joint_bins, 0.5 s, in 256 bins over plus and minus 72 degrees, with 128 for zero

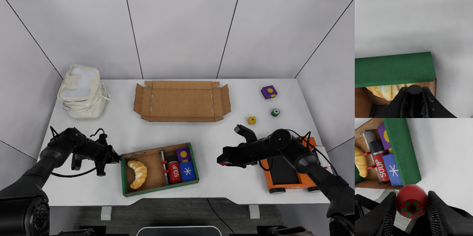R joints 9 85 -46 43 57 -11, 238 -147 139, 3 59 -81, -10 -80 -59, 32. L joints 5 89 -47 -29 53 -73, 262 244 94, 6 -37 -93, 99 11 2, 15. Camera 10 19 856, 49 -1 -87, -1 -100 0

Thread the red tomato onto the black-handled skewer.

130 142 119 159 138 154 70 97 143 108 118 126 112 0
